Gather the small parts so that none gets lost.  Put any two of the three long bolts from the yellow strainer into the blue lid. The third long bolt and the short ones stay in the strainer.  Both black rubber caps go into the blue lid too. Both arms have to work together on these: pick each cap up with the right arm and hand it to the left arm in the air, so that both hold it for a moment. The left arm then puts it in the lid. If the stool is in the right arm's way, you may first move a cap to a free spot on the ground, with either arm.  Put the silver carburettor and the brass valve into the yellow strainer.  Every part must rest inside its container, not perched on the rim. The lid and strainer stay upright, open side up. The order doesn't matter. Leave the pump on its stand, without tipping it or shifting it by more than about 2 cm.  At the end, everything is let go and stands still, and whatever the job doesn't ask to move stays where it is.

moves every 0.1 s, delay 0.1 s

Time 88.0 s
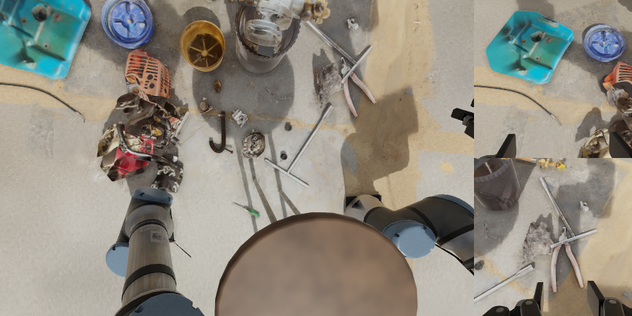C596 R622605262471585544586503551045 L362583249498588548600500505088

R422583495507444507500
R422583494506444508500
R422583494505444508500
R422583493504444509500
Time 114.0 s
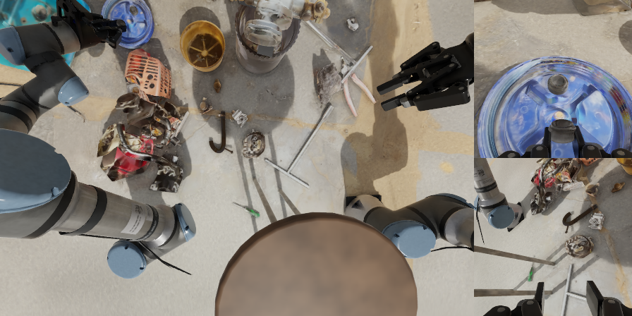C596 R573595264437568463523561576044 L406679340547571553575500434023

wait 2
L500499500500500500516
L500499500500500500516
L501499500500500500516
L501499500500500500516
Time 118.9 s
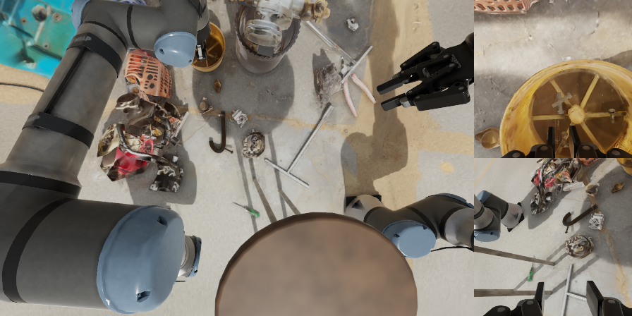C596 R573595264437568464523561576044 L476674316501600492493508599017

L499535497
L499523498
L499514499
L499507500500500500483
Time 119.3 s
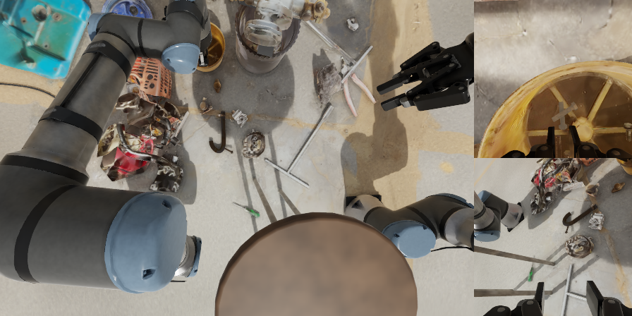C596 R573595264437568464523561576044 L476683315501600492493509599017

L499504500500500500483
L499501500500500500483
hold
L499499500500500500490
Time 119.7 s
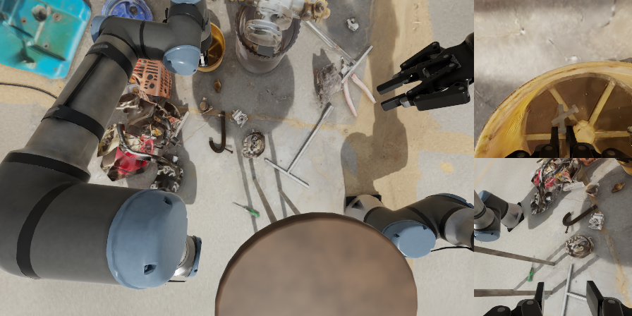C596 R573595264437568464523561576044 L476684315501600492493508599009

L499499500500500500493
L499499500500500500493
L499499500500500500493
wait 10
L500488500
L500478501
L499458503
L500440506
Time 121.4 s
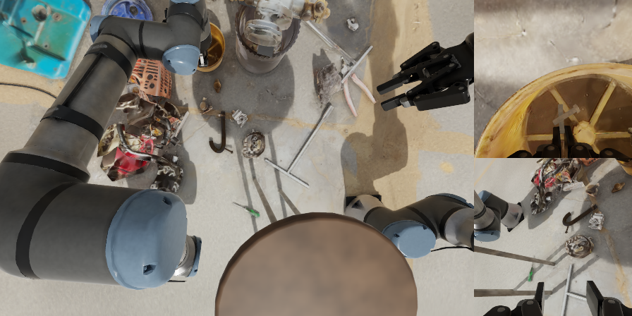C596 R573595264437568464523561576044 L476683315501600491493509599008

L493429510
L486423512
L466437519502500500493
L448452525
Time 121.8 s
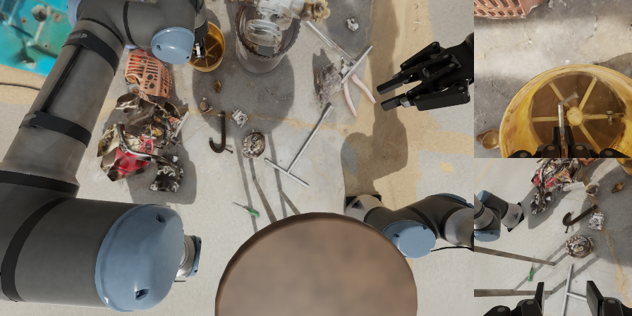C596 R573595264437568464523561576044 L474669317501600491493509599008

L429471531503500500493
L416486535504500500493
L408496537505500500493
L403502538505500501493
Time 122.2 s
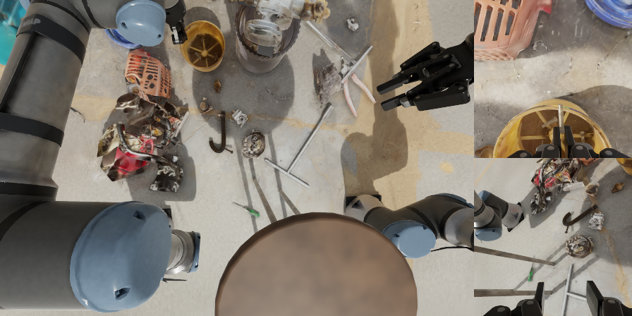C596 R573595264437568464523561576044 L459661324501600493493507600008

L401507539505500501493
L400509539504500501493
L410522535504500501493
L421534531503500500493
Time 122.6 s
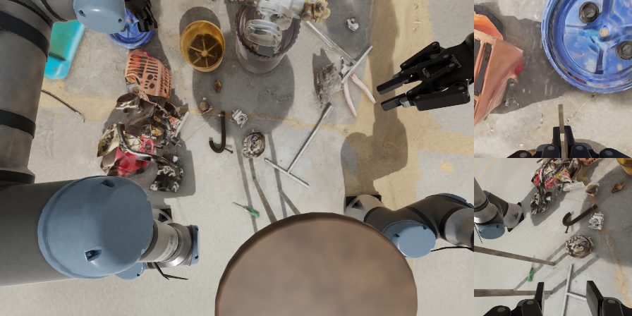C596 R573595264437568464523561576044 L436663333500600497493503600008

L444542522
L464546514
L481540508
L491534503
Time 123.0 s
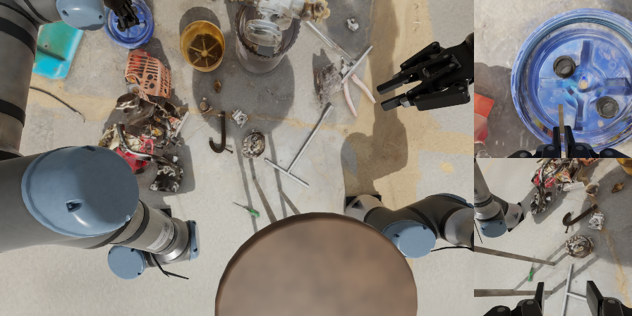C596 R573595264437568464523561576044 L421672339500600499493501600008

L496523501
L498514500
L499507500
L500502500
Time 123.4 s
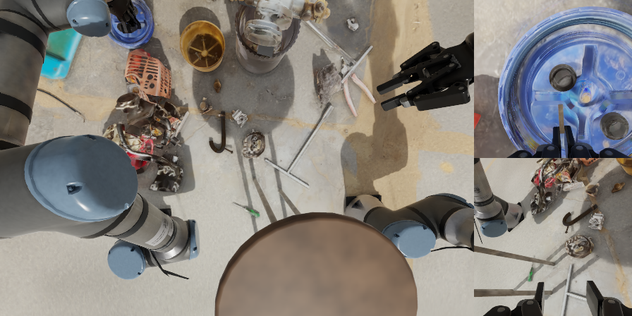C596 R573595264437568464523561576044 L419679339500600499493501600008

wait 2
L500498500
L500498500
L500498500
L500498501
L500498501
L500498501
hold
